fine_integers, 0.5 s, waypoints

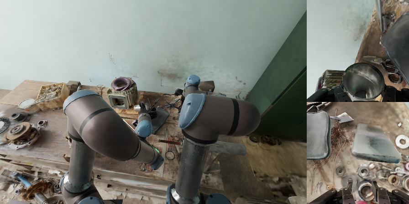R 636 -232 68, 6 7 -100, 77 -64 0, 41. L 599 58 144, 88 6 -47, -44 -25 -86, 66. Camera -56 7 905, 68 -2 -73, -3 -100 0
63638,-23249,6751,-28025,-13201,-1321,4067,59878,5786,14412,-17923,13327,-10216,6598

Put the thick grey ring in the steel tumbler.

65592,-22211,1565,-27924,-12941,-1796,4087,59877,5780,14418,-17925,13326,-10217,2637
